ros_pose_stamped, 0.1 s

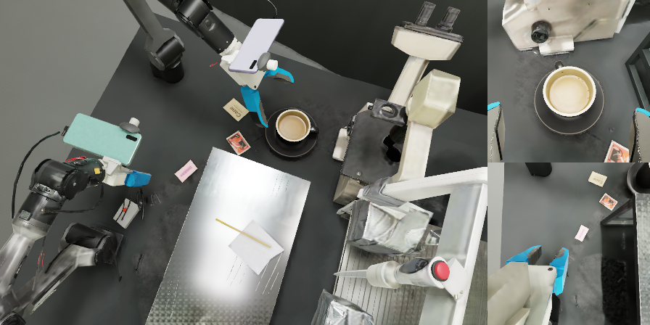R 29 -82 95, 4 33 -94, 99 -15 -1, 51. L 350 180 150, 69 -14 -71, -20 -98 0, 130. Camera 372 -244 1014, -7 27 -96, 96 26 0
right_pose: {position: {x: 0.0293, y: -0.0816, z: 0.0950}, orientation: {x: -0.748, y: -0.641, z: -0.127, w: 0.115}}
right_gripper: {position: 0.0513}
left_pose: {position: {x: 0.3499, y: 0.1796, z: 0.1502}, orientation: {x: 0.920, y: -0.092, z: 0.379, w: 0.038}}
left_gripper: {position: 0.1299}

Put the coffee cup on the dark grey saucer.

finished: true
